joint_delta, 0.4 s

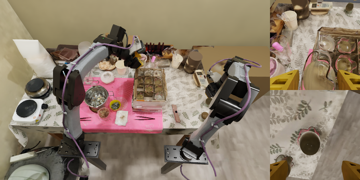R joints -29 106 84 -64 0 -49, 310 -445 104, 6 -3 -100, 33 -94 5, 62. L joints -23 113 105 -45 41 42, 410 -23 239, 17 -78 -60, -98 -19 -2, 44. Camera -171 -28 840, 55 3 -84, 5 -100 0

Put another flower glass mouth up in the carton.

R498516499475500499501 L505500494490522499456
